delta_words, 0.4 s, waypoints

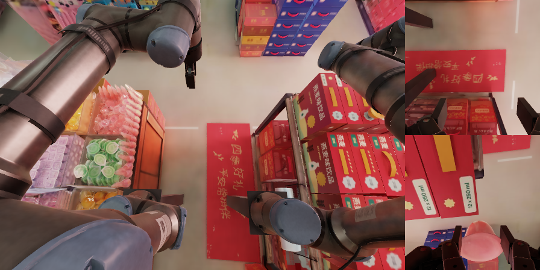R 549 611 507, 2 94 35, -99 -2 12, 45. L -46 527 397, 0 100 0, 1 0 100, 78. Camera 1017, -2 95 32, 100 2 0

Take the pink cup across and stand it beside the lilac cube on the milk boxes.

R right 115 down 10 near 47 cw 19 tipright 1 close 14 L right 0 close 1
